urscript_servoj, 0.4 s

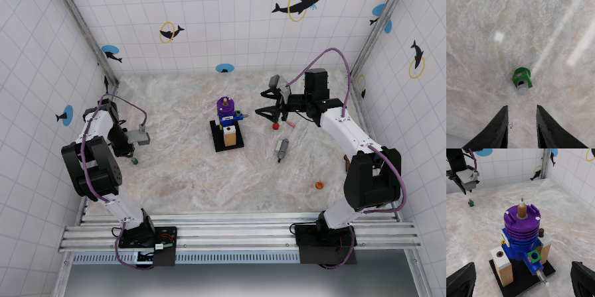R joints 11 92 71 -16 -56 -31, 383 -97 260, 30 90 -32, 95 -32 0, 75. L joints 17 102 74 -63 0 83, 304 403 80, 0 0 -100, -91 -42 -1, 22. Camera -174 2 945, 49 4 -87, 0 -100 -4
servoj([0.1935, 1.5985, 1.2461, -0.2710, -0.9854, -0.5383]) # right
rq_move(50) # right
servoj([0.2962, 1.7785, 1.2971, -1.0917, -0.0006, 1.4522]) # left
rq_move(194) # left

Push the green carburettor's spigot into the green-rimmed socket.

rq_move(51) # right
servoj([0.2997, 1.7890, 1.2776, -1.0610, 0.0034, 1.4530]) # left
rq_move(195) # left
